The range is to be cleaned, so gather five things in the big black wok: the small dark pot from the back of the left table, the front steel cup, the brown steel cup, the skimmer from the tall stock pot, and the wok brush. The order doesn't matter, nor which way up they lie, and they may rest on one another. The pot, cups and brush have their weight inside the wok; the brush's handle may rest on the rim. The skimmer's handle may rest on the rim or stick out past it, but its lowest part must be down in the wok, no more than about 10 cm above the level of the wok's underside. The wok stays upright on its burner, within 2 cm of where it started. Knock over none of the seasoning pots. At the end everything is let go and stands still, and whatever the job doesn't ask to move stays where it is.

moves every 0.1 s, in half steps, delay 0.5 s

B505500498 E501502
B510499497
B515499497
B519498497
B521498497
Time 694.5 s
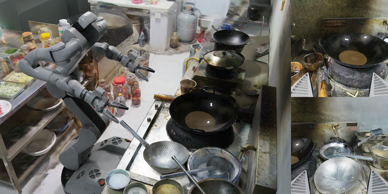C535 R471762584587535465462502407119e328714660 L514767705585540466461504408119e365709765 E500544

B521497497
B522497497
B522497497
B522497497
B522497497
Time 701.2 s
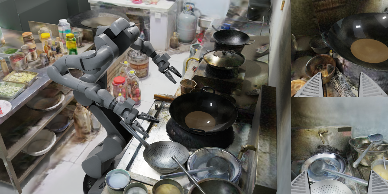C535 R515762553584535459455502410119e377714639 L564781715569560461442514420072e427695753 E500544

L495520564507506506493
L501526562510508506489
L505532557511508508492
L504520531507506506500
L512524512
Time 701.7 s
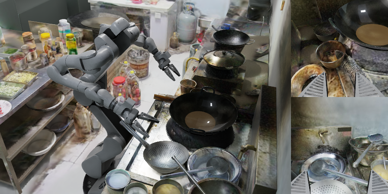C535 R515762553584535459455502410119e377714639 L563786732563568462437516424055e432692759 E500544

L520534506
L525532506
L515516504
L512512497
L513514494
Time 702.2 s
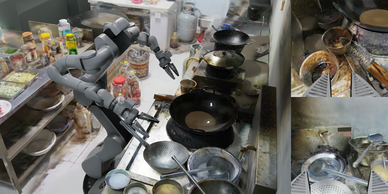C535 R515762553584535459455502410119e377714639 L564793744557574464433517428041e439691764 E500544

L514514493
L512514497
L508512498
L506510499
L506508499
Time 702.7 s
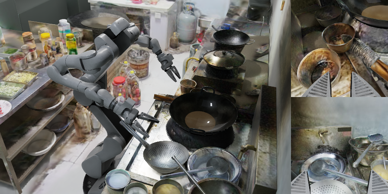C535 R515762553584535459455502411119e377714639 L568799744557574464432517428041e443696766 E500544

L504508500
L504510498
L504508498
L503504501
L499502503
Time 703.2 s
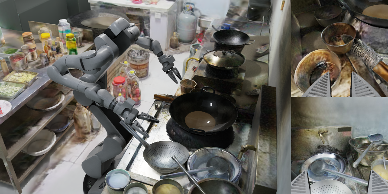C535 R515762553584535459455502411119e377714639 L570801743557573464432517428041e446699767 E500544

L499502503
L499502503
L499502503
hold
hold
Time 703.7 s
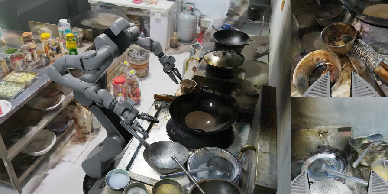C535 R515762553584535459455502411119e377714639 L571803742557573464432518428041e448700767 E500544

hold
L512518492501502502500
L524534484
L536540478
L540540477
L539536479
L536532483
L522516490502500499460
L510502498500500500460
L502498499500500500481
L499498498500500500493
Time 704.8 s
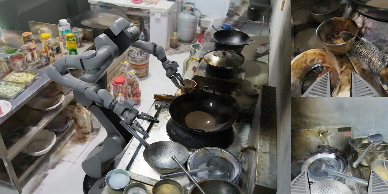C535 R515762553584535459455502411119e377714639 L577813738556574464432517429041e454706768 E500544

L499498498500500500493
L499498498500500500493
L496480495
L495464494
L490442487
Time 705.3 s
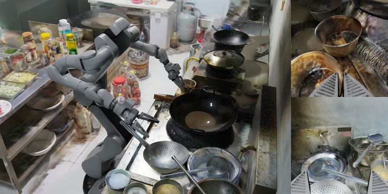C535 R515762553584535459455502411119e377714639 L581816737556575464432518429008e458709768 E500544

L484426481
L482414480
L482410484
L485420487
L487432491
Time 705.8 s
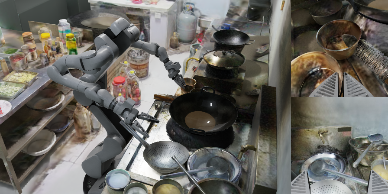C535 R515762553584535459455502411119e377714639 L581810736557575465432518429008e456707769 E500544

L490464494
L493492494
L494500496
L496500497
L496500497
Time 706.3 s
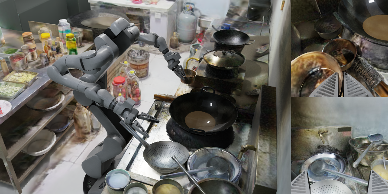C535 R515762553584535459455502411119e377714639 L579788733557574465432518429008e450698769 E500544

L498498496
hold
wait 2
L501480473497504499493
L502460448496508500493
L502454435496512500493
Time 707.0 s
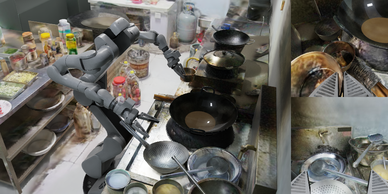C535 R515762553584535459455502411119e377714639 L578786732556575465432518429008e449696769 E500544

L503456432496512500493
L505464431497512499493
L505472431497512499493
L507482430496510497493
L509488431496508497493
L508494428496510500493
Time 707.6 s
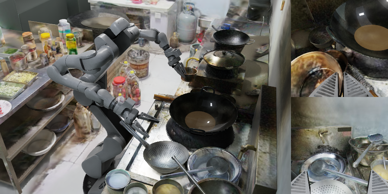C535 R515762553584535459455502411119e377714639 L578779722554574459428515432008e451695770 E500544

L508496429497510499493
L508496429496510497493
L508496428496510497493
L508496429496508497493
L508494429496510497493
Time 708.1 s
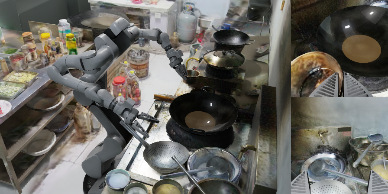C535 R515762553584535459455502411119e377714639 L578774705550572452422513439008e457697771 E500544

L510494429496510497493
L510496429496510497493
L510494429496510497493
L511494430496508497493
L512496432496508497493
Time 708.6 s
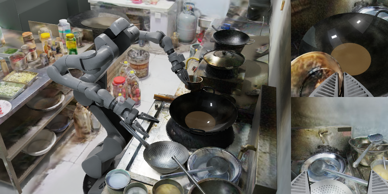C535 R515762553584535459455502411119e377714639 L579775687545571446417511445008e467702773 E500544

L512498432496510497493
L512502432496510497493
L515506433498508496493
L516510435498508496493
L516514437496510497493
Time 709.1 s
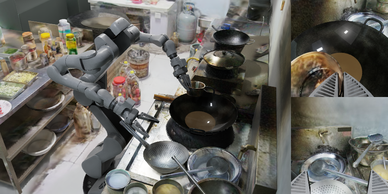C535 R515762553584535459455502411119e377714639 L579775668540569440413509452008e481706772 E500544

L517518439496510495493
L518522440496508495493
L521526446496508495493
L523528447495508494493
L524530449497508493493
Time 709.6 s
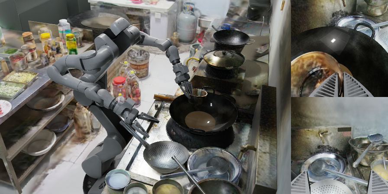C535 R515762553584535459455502411119e377714639 L579779651534568435409508460008e495710770 E500544

L522530449497508495493
L525528450496508495493
L527528450495508494493
L522534458496506495493
L520536468496502495493
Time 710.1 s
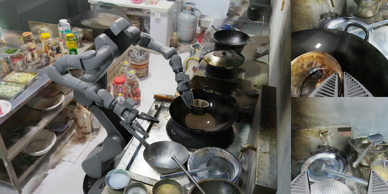C535 R515762553584535459455502411119e377714639 L579790636528565429405506468008e508714764 E500544

L517534481
L512530488
L510526493
L506524495
L506512495499500498515
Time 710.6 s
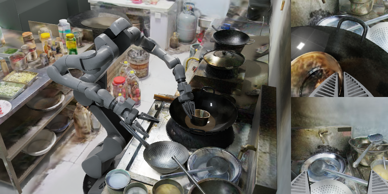C535 R515762553584535459455502411119e377714639 L580802625523563426403506475008e517720757 E500544

L505500497499500498515
L505496497499500498512
L504498500
L504498500
L504498500
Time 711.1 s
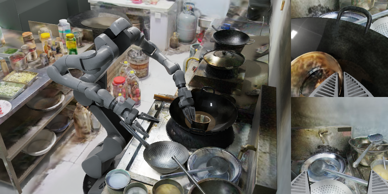C535 R515762553584535459455502411119e377714639 L581810623524563426403507475008e518726754 E500544

L504498500
L502484508
L497470517
L483456530
L477444540
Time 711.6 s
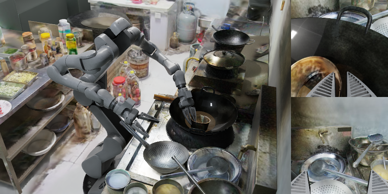C535 R515762553584535459455502411119e377714639 L581810623524562425403507475021e518726754 E500544

L469436541504502503505
L463434540504502503505
L462440536503502505506
L461448534503502505500
L472478520
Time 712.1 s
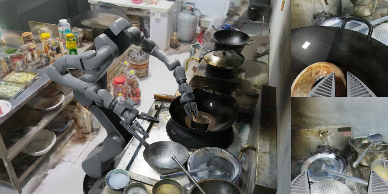C535 R515762553584535459455502411119e377714639 L583800627526561425404509474021e516721758 E500544

L476506505
L487506500
L491504500
L494504501
L496504500
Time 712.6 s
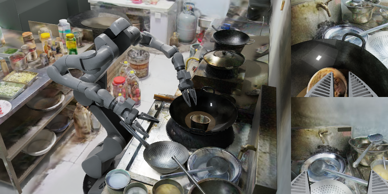C535 R515762553584535459455502411119e377714639 L579782635526561425404509475028e509710766 E500544

L496502500
hold
hold
hold
hold
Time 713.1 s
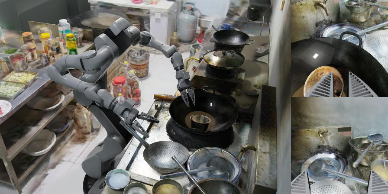C535 R515762553584535459455502411119e377714639 L577782636525562425404508475028e507710766 E500544

L507500528499494503500
L511502555500486504500
L504512569499482507500
L499514572500482509500
L501512571500482509500
L501512571501482506500
L501510571499482507500
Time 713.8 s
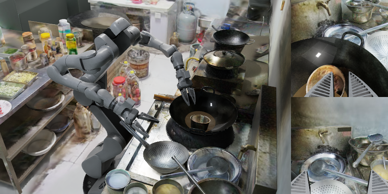C535 R515762553584535459455502411119e377714639 L579781639527562426404508472028e505709767 E500544

L502510570500482509500
L505510571500482509505
L504508569499482507505
L505510571499482507500
L503510572499482507500
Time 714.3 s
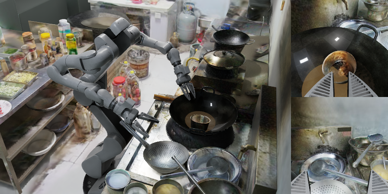C535 R515762553584535459455502411119e377714639 L582782657536563431410503456028e490710771 E500544

L506508573499482507500
L506508573499480507500
L508508572501480506500
L509508574501482506500
L509508574499482507500
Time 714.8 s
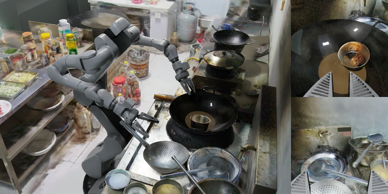C535 R515762553584535459455502411119e377714639 L584783675543565437418498442032e478709772 E500544

L508508572499480507500
L507508570499480507500
L509508574499482507500
L510510573500482504505
L509512571500482504505
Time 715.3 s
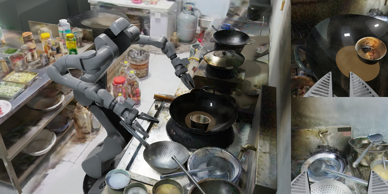C535 R515762553584535459455502411119e377714639 L587784693550567445429494430032e469708771 E500544

L509514571499480507500
L510516573499480507500
L512516572500480504500
L512518572500480504500
L516524566498480505500
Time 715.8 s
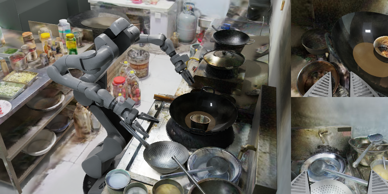C535 R515762553584535459455502411119e377714639 L590786711554569453442491419035e464708770 E500544

L522528560498478505500
L516518532499486503500
L519522513
L527532509499496503500
L532528511
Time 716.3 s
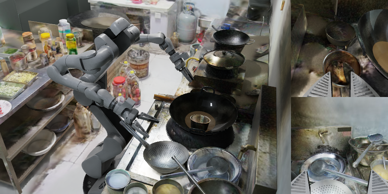C535 R515762553584535459455502411119e377714639 L592790729558572463457488410036e462710769 E500544

L520512506
L520508499
L520512495
L521512497
L519510498
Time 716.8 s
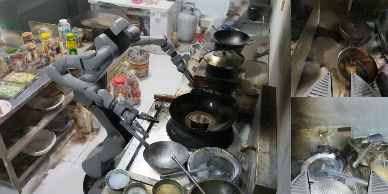C535 R515762553584535459455502411119e377714639 L597798736559574467466486407036e466714769 E500544

L515508499
L513504498
L513504498
L513506498
L513504500
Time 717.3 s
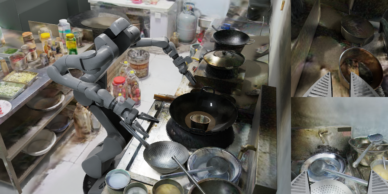C535 R515762553584535459455502411119e377714639 L600802735558574467467485407036e470716768 E500544

L512502501
L510500502
L505500502
L505498502
L505498502
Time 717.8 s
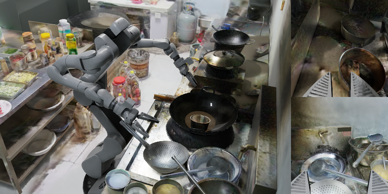C535 R515762553584535459455502411119e377714639 L602804734558574467467485407036e472717768 E500544

L504500503
L504500503
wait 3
L516514492
L530530484501500497500
L539534484
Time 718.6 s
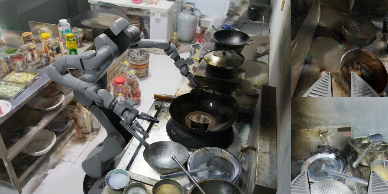C535 R515762553584535459455502411119e377714639 L603804734559574468467486407036e474718768 E500544

L541536483
L540534486
L538528486
L524512495500498500464
L512500501500498500464
L503498501500500500485
L498500501500500500492
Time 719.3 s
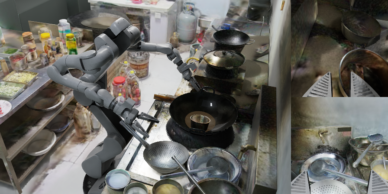C535 R515762553584535459455502411119e377714639 L610813730559574468466487407036e480722766 E500544

L498500501500500500492
L498500501500500500492
L495480509
L495460518
L489436532
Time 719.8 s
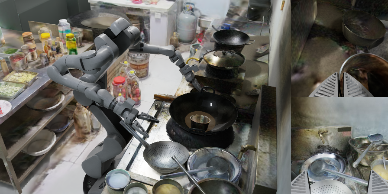C535 R515762553584535459455502411119e377714639 L614816729560574468467487407008e484724765 E500544

L486418544
L486406536
L484400519
L488406508
L489416505
L493454499
L495488494
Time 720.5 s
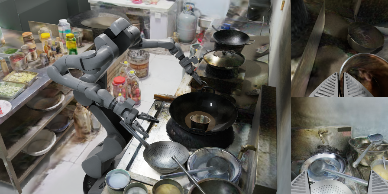C535 R515762553584535459455502411119e377714639 L613800738561573469467487406008e481718768 E500544

L497500493
L497500495
L497500495
L497500495
L498500496
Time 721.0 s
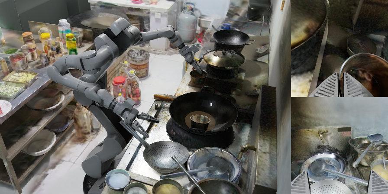C535 R515762553584535459455502411119e377714639 L612781741560574469467488406008e480711771 E500544

hold
hold
hold
hold
L499468494500508500492
L498436487503516501492
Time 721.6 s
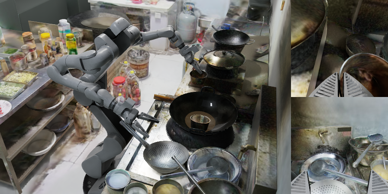C535 R515762553584535459455502411119e377714639 L612781740560574469467487407008e480710771 E500544

L501434469504520500492
L499448447504522500492
L500470436503522501492e529448510
L502488430503520501492e530454508
L505502436504516500492
L505504431504516498492
L508498429503516496492
L510494429503516496492e536476496
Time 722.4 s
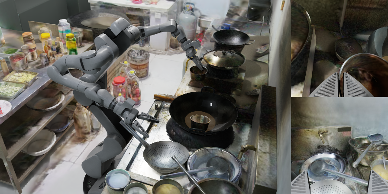C535 R515762553584535459455502411119e377714639 L611768732554574460453488413008e485702773 E500544

L509494427504516498492e540472496
L507502430504516500492
L509500431502516499492
L513496430501516497492
L510494429503516496492
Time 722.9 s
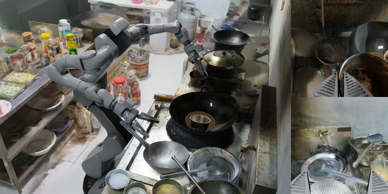C535 R515762553584535459455502411119e377714639 L611769714547576454440489421008e493696773 E500544

L513494430503514496493
L512494428503516496493
L513492430502516495493
L512496428500516496493
L513500430501516497493
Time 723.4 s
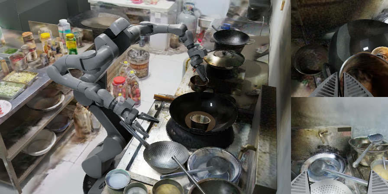C535 R515762553584535459455502411119e377714639 L611771697539577450430489429008e503691771 E500544

L516502431503516496493
L515504429503516496493e554470461
L514512431503516496493e553496466
L532490427500516491493
L539480415497518488493
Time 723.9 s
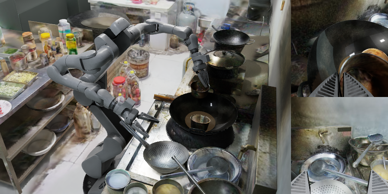C535 R515762553584535459455502411119e377714639 L610773677531578446420490441008e516685766 E500544

L542482407497520488493e554568474
L539490397497522488493e557594466
L532496385496524491493e558594455
L524488393492516493493
L515500420493510494493
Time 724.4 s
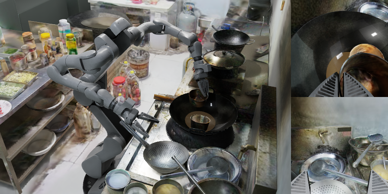C535 R515762553584535459455502411119e377714639 L607784664520581446414489451008e529684757 E500544

L499520438496506497493
L495522443
L495526453
L493528461497500499492
L499522474488500503493
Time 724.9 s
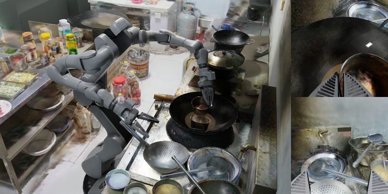C535 R515762553584535459455502411119e377714639 L611789646515581443407492464008e539700750 E500544

L504520485480498505493
L502526495477498507493e480528505
L496528497477500509493
L498536501477500509493
L503536501477500509493
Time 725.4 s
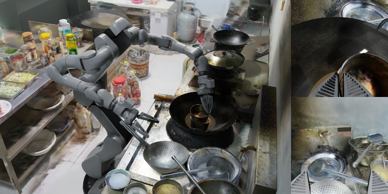C535 R515762553584535459455502411119e377714639 L608796635514580441406491466008e542708744 E500544

L502532504481500507493
L503524501485500505493
L502512499492500502514
L501504497497500499512
L501500497499500498510
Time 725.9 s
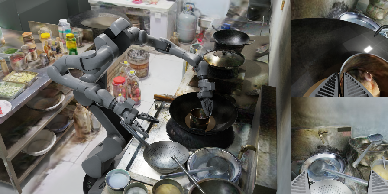C535 R515762553584535459455502411119e377714639 L608803633508566426408477469008e539714745 E500544

hold
L504498498
L504498498
L503478512
L503460525
